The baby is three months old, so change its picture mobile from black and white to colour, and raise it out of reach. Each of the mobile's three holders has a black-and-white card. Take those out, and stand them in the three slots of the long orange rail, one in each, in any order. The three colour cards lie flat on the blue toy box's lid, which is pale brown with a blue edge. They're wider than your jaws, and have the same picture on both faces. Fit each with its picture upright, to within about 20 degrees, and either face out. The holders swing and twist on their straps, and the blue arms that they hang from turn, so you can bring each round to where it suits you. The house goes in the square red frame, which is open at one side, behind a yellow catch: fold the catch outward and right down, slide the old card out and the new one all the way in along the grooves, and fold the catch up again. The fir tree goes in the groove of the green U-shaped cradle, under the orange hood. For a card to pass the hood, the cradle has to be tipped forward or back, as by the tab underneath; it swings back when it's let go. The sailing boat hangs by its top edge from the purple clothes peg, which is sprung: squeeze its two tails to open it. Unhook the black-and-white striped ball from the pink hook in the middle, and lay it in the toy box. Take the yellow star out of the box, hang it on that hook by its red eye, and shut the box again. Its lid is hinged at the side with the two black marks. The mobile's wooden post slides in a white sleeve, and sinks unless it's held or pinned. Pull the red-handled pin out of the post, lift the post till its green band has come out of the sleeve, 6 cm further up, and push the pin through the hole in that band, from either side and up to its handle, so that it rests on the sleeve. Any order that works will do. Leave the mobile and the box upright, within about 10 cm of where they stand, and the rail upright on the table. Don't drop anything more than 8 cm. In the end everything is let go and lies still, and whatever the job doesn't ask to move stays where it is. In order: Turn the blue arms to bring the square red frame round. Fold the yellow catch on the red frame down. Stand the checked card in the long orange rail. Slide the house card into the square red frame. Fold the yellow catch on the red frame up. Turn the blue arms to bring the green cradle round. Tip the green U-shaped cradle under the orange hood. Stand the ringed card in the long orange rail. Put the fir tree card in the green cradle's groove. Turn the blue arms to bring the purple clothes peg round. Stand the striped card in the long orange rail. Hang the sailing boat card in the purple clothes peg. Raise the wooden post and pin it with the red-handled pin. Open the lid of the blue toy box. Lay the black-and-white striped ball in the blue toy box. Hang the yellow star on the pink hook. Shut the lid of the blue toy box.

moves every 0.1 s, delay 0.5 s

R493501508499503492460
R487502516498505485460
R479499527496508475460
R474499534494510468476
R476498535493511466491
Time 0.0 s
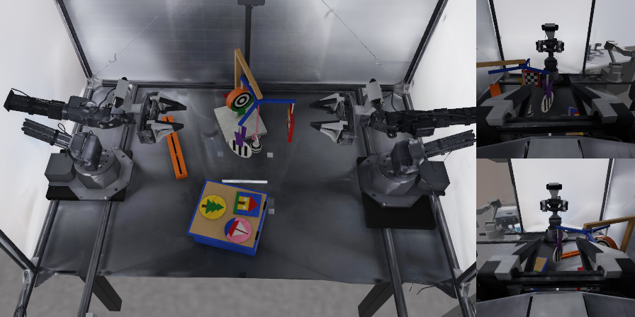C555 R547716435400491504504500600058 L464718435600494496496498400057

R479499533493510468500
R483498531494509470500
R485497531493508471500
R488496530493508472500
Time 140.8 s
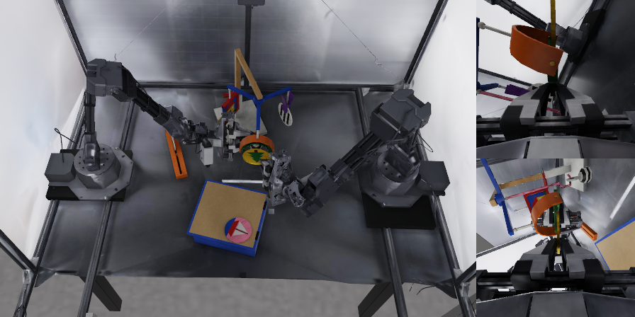C555 R515747418456534583497592461004 L516758446600501494497593464007

R499506499 L501489502499499497493
R499506500503502499497 L501489501500500497493
R500505500505504500497 L501489501500500497493
R500505499504504500497 L501488501500500497493
R498503499503502500497 L501489501499500497493
R498503498 L501489501499500497493
R498503498 L501489502499499497493
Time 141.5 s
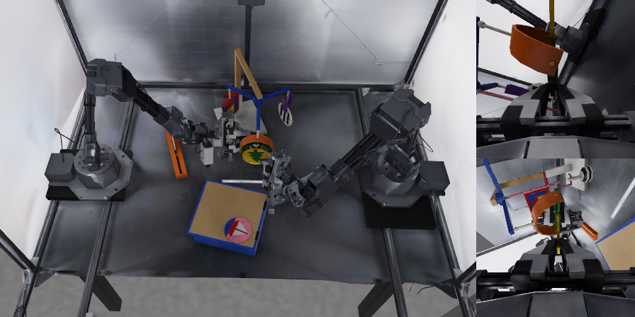C555 R515747418457533584497593462004 L516758446600501494497593464007

R497503498 L501489502499499497493
R497503498 L501489501500500497493
R498504498 L502488501499500497493
R498504498 L501489501499500497493
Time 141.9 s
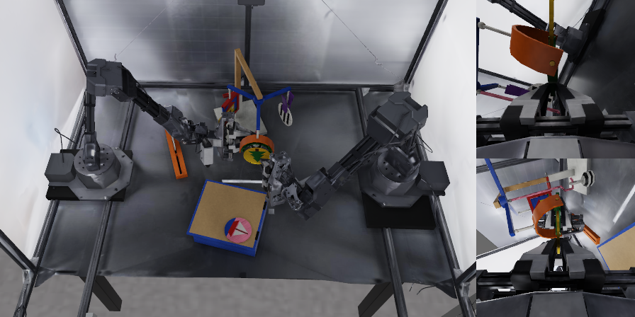C555 R516747419459530586496594465004 L516758446600501494497593464007

R498503498 L501489501500500497493
R498504498 L501489502499499497493
R498504498 L501489502499499497493
R498503498 L501489501500500497493
R498503498 L502488501500500497493
R498504498 L501489501500500497493
R498504498 L501489501500500497493
R498503498 L501489502499499497493
R497503498499496499497 L501489502499499497493
R497504497498493499497 L501489501499500497493
R498502498498494499497 L501489501500500497493
R499501499500496499497 L501489501500500497493
L501489501500500497493
L501489501499500497493
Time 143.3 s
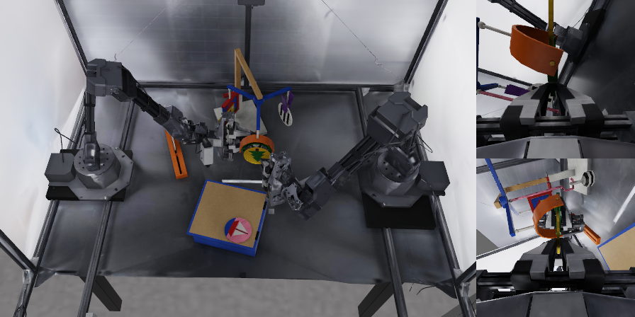C555 R516748418459531586496593465004 L516758446600501494497593464007

L501489502499499497493
L501489502499499497493
L502488501499500497493
L501489501500500497493
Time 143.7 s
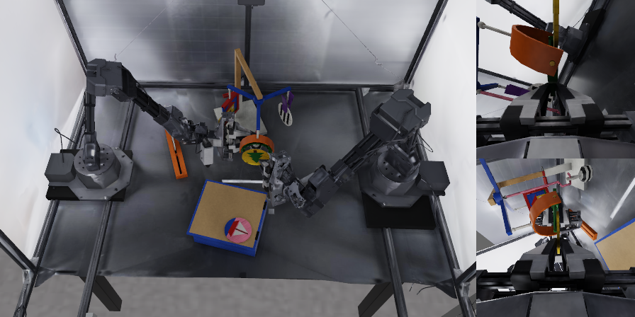C555 R515748418455533583498593462004 L516758446600501494497593464007

L501489501500500497493
L501489501500500497493
L501489501500500497493
L501489502499499497493
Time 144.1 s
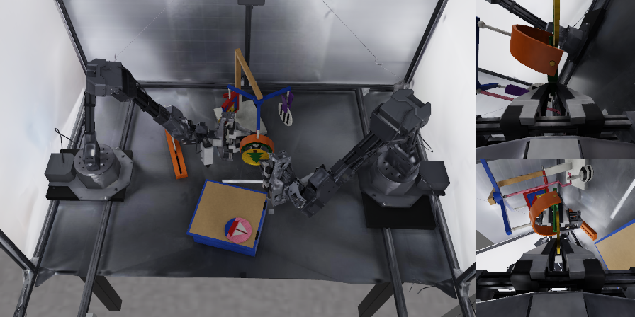C555 R515748418454532583498593463004 L516758446600501494497593464007

L501489502499499497493
R501499499500501500497 L501489501500500497493
R503497499500502500497 L502488501500500496493
R502498499 L501489501499500497493
R501498499 L501489501499500497493
R500498499 L501489501499500497493
R499498499 L501489502499499497493
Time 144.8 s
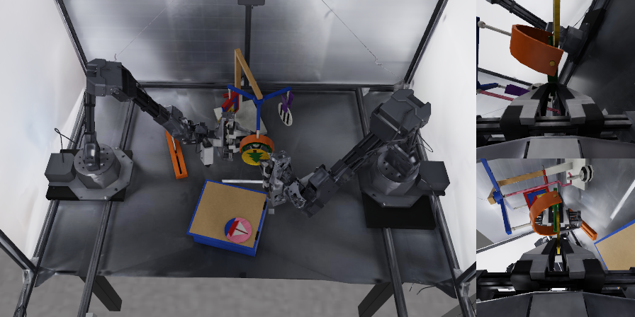C555 R515748418454532583499593463004 L516758446600501494497593464007

R499498499 L501489502499499497493
R499498499 L501489502499499497493
R499498499 L501489501499500497493
R499498499 L501489501499500497493
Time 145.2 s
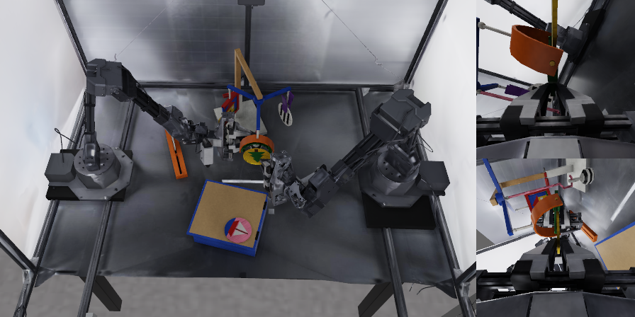C555 R516748419456532584499593464004 L516758446600501494497593464007

L501489501499500497493
L501489501500500497493
L501489502499499497493
L501489502499499497493
L501489502499499497493
L501489501500500497493
L501489501500500497493
R500502503 L501489501499500497493
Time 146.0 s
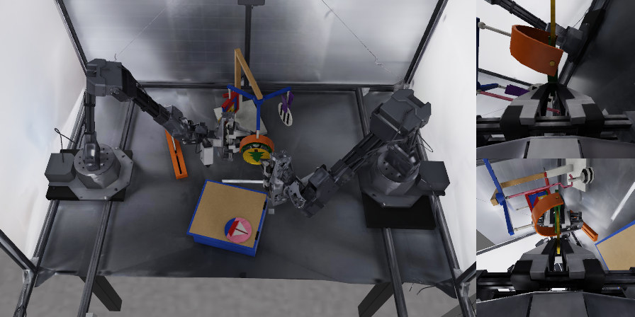C555 R516747418456532584498593463004 L516758446600501494497593464008

R500503505 L501489502499499497493
R501503508 L501489502499499497493
R502504511 L501489501499500497493
R501503511 L501489501500500497493
R501502512 L501489501499500497493
R502502512 L501489501499500497493
R502501512 L501489501499500497493
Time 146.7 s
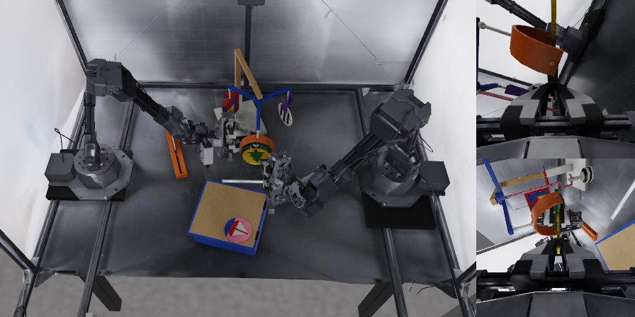C555 R516748418455532583499593463004 L516758446600501494497593464008

R502501511 L501489500499500497493
R501501509 L502489498499500497493
R501501508 L502489498499500497493
R501501508 L502489498499500497493
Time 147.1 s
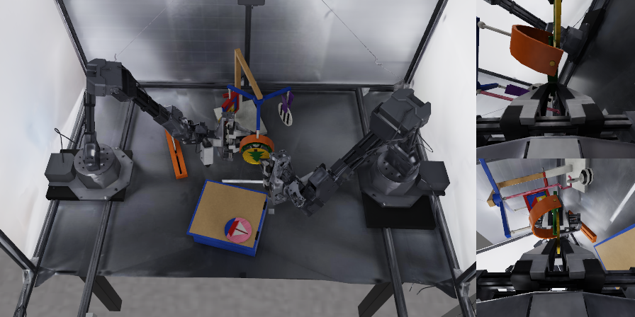C555 R516749420455532583499593464004 L516758446600501494497593464008

R501501508 L501489498499500497493
R501501508 L502489497499500497493
R501501508 L502489497499500497493
R501500507 L501489498500501497493
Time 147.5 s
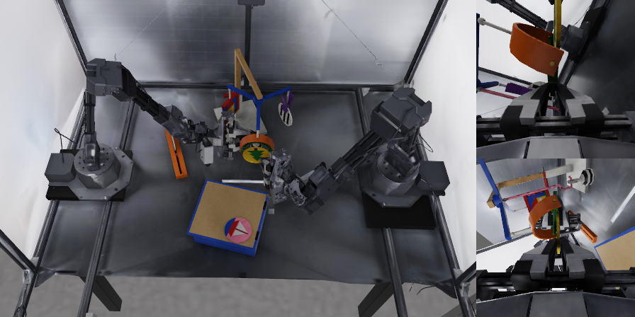C555 R516749421454532583499593464004 L515758447600501495498593464007

R501500506 L501489497500501497493
R501500505 L501489496500501497493
R501501505 L502489495500501497493
R501500504 L502489495500501497493
R501500504 L502489495500501497493
R501500504 L502489495500501497493
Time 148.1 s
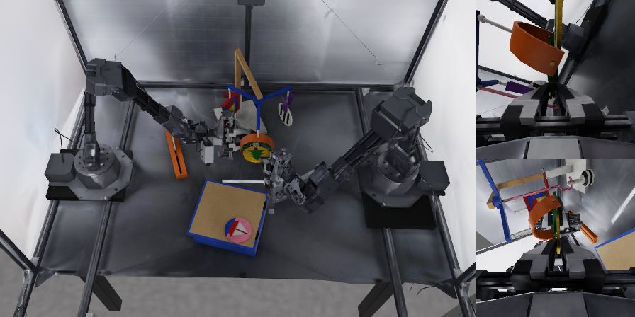C555 R516749422455532583499593463004 L515758448600501496498593464007

R501500504 L502489495500501497493
R501500504 L502489495500501497493
R501500504 L502489495500501497493
R501500504 L502490495500501497493
R501500504 L502490495500501497493
R501500504 L501490496500501497493
R500500504 L502490494500502497493
R500501503 L502490494500502497493
R500498498500500501497 L502490494500502497493
R500494494500500502497 L502490494500502497494
R500493489501500503497 L502490494500502497493
R500490486502500504497 L501491494500502497493
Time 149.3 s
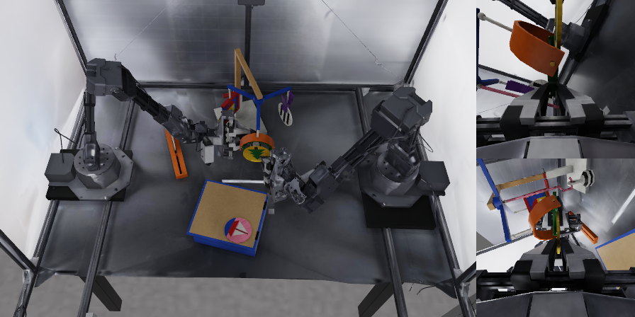C555 R516749422455532583498593463004 L516757448600501497498593463007

R500494489501499503497 L501491495500502497493
R499499492 L501493496
R498501495 L501494501
R499502497 L501495502
R499502496 L501495503
R499502496 L501495503
R499501496 L501495503
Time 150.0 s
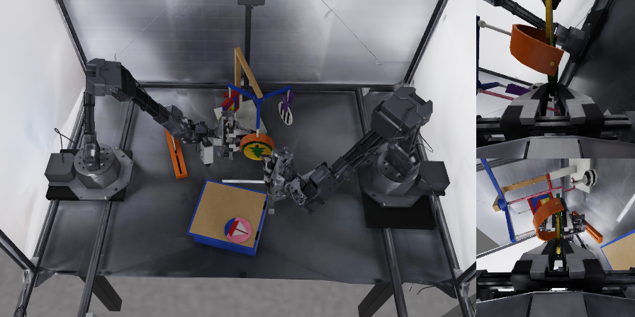C555 R516747422455530584494593464004 L516756446600499494499593464007

R499500495 L500496503
R499500496 L500496503
R500500496 L501495502
R499500496 L500496502
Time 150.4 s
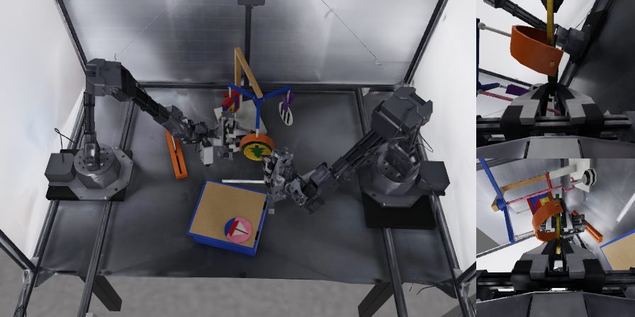C555 R516747422455529584494593465004 L516756446600499494499593464007

R499501496 L500496503
R499500496 L501497502
R499500496 L501496502
R499501496 L501496503
R499500496 L500496503
R499500496 L500496502
R499501496 L500496503
R499500496 L501496502
R498498490500500498497 L500498501
R497497485499500496497 L500501500
R497498485499500496497
R497499484499500496497 L500502502
R497499483499500496497 L500503502
R497498482499500496497 L500504502
R498499484499499497497 L500504502
R499501488 L500504501
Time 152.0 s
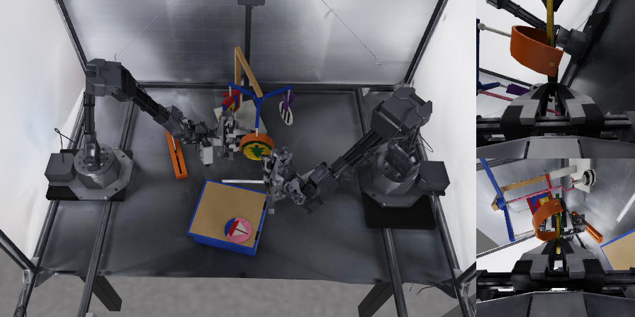C555 R516746421457531585496593464004 L516755445600497494500593463007

R499503493 L500505501
R499503496 L500505501
R499505498 L500505502
R500504498 L500505502
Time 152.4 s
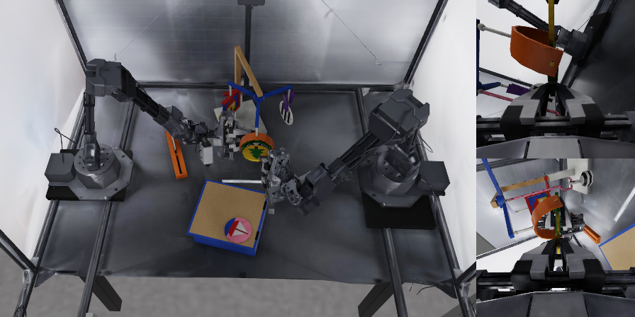C555 R515745419460533585498593463004 L516755445600497494501593463007

R500502497 L500505501
R500500497 L500505501
R500500496 L500505501
R500500496 L500505501
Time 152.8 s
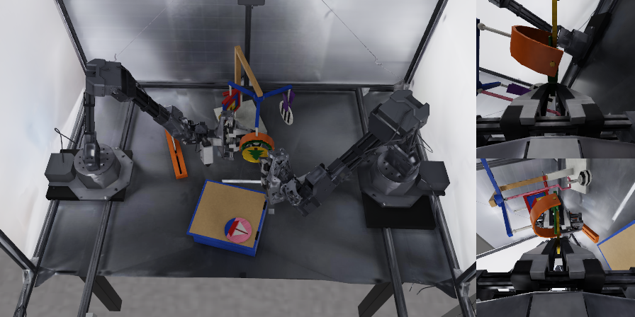C555 R515746418459534585499593462004 L516755446600496494501593463007

R500500496 L499505501
R500500497 L500504501
R500500496 L500504501
R500500496 L500504501
R500500496 L500504501
R500500496 L500504501
R500500496 L500504501
R500500496 L500504501
R500500496 L500503501
R500500497 L500502501
R500500497
R500500497
R500500497
R500500497
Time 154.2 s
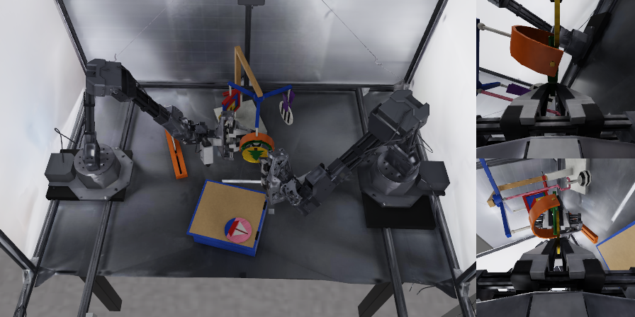C555 R515746419459534585499593462004 L516755446600497494501593463007

R500500498
R500500498
hold
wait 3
R501499500
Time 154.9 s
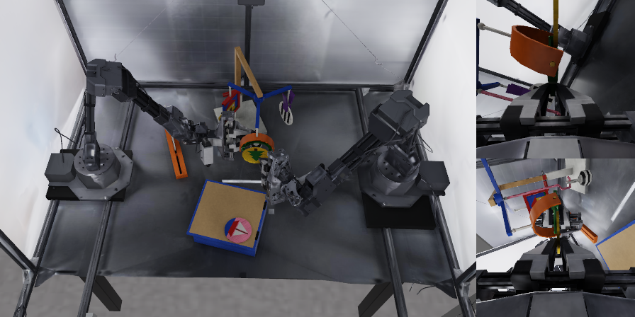C555 R515746418459534585500593462004 L516755446600497494500593463007

R501497500500500498497
R501497499
R501497500
R500497499
R500497499
R500497499
R500497499
R500497499
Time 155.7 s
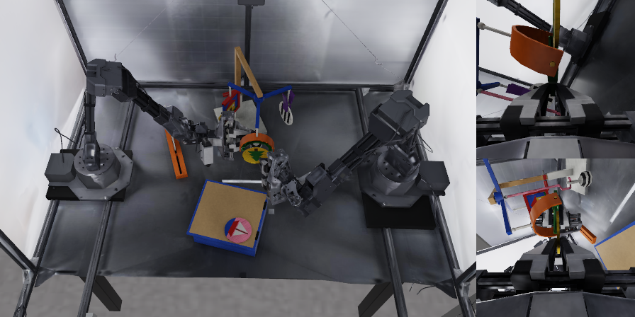C555 R515746418459534585502593463004 L516756446600497494500593463007

R500497500
R500497500
R500498500
R500498500
R500498501
R500498501
R500498501
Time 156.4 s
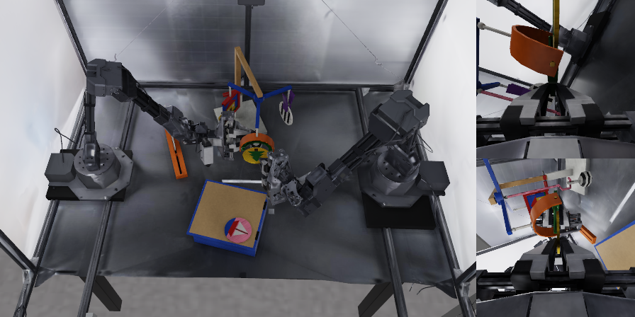C555 R515745418459535585502593463004 L516756446600497494500593463007

R500498501
R500498501
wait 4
R500500502500499501497
R500502505
R501503508
R502505510
R502505510
R501505511
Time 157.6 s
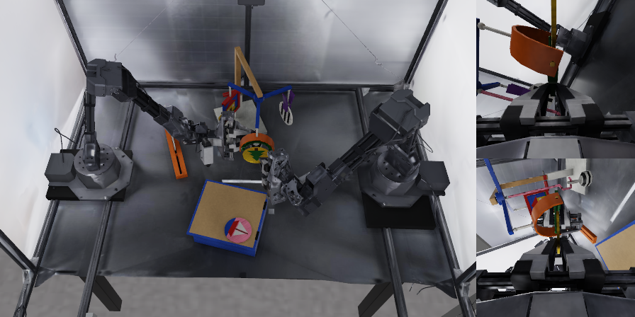C555 R515745418459535584501593462004 L516756446600497494500593463007

R501505512
R501505511
R501504508
R501503506
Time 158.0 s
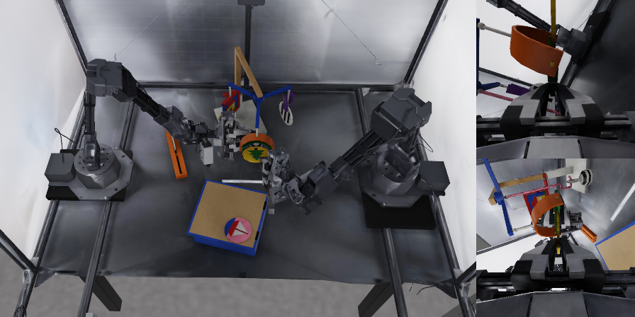C555 R515745419458535584502593462004 L516756446600497494500593463007

R501503504
R502503504
R501502503
R501501502
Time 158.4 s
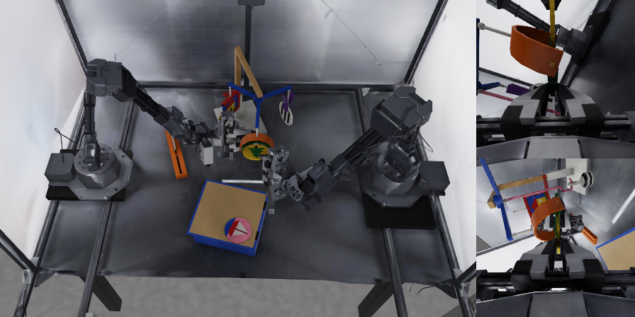C555 R515746421458535584501593462004 L516756446600497494500593463007

hold
hold
R500502502
hold
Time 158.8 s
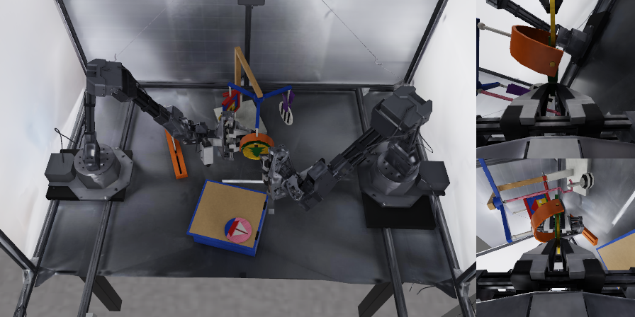C555 R516747422458535584501593462004 L516756446600497494500593463007

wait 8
R500501503
R501502506
R500504507
R501504508
R501503508500501500497
R501503508
R501502506
R501501502
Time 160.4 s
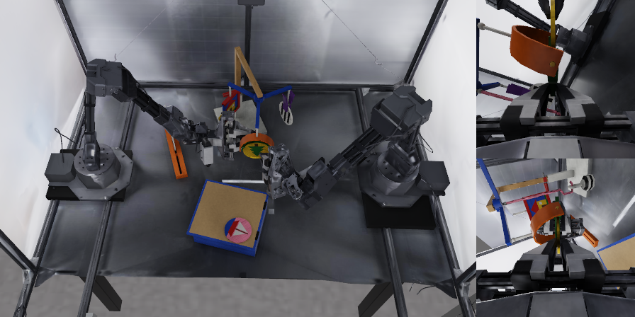C555 R516747424458534584501593463004 L516756446600497494500593464007

hold
hold
hold
R500500500500501500515 L499500499
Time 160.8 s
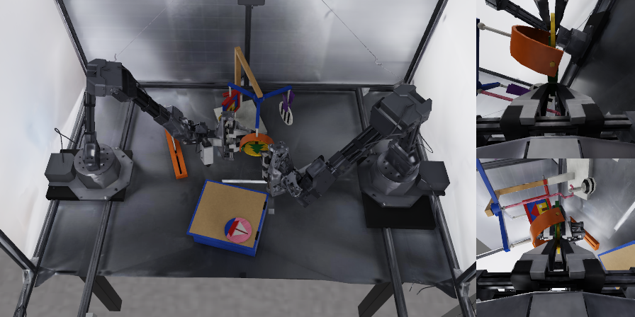C555 R516749427459534585501593463004 L516756446600497494500593464007

R500501500500501500515
R500500500500501500512
hold
R506495487
R512490474
R515485466501491500483
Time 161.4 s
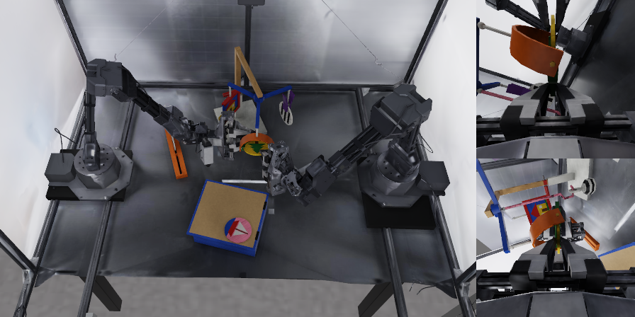C555 R516749427459534585501593463016 L516756446600497494500593464007

R516481462502481500483
R514480475503470500493 L499508499489500502493
R512482486505462500500 L497516499479499504493
R512481494506458501500 L498520496473499504493
